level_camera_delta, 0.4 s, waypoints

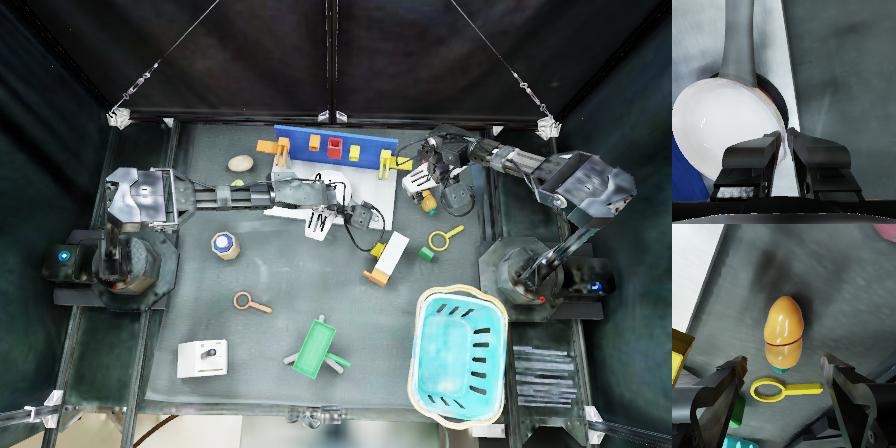R 243 992 384, 12 96 -26, 90 0 43, 62. L -27 990 342, 4 98 17, -29 17 -94, 4. Camera 1043, 1 95 30, 100 -1 0

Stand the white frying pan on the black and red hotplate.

R505531492499501499500 L500500500500500500496
